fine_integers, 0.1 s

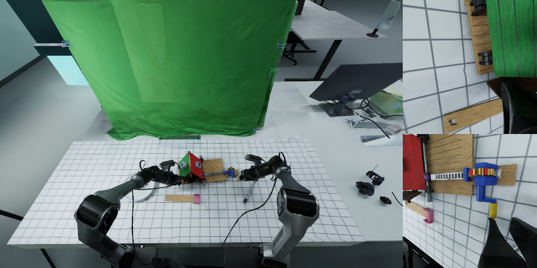R 343 -249 77, 11 51 -85, 12 -86 -50, 24. L 322 97 66, 22 -43 -87, -7 -90 43, 0. Camera -58 -43 899, 65 2 -76, 2 -100 -1
34261,-24860,7687,-25993,-1190,-1812,2357,32181,9691,6563,26718,-289,3238,0

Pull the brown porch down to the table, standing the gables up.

34266,-24853,7689,-25989,-1187,-1814,2422,31235,9346,6133,26606,-342,3442,0
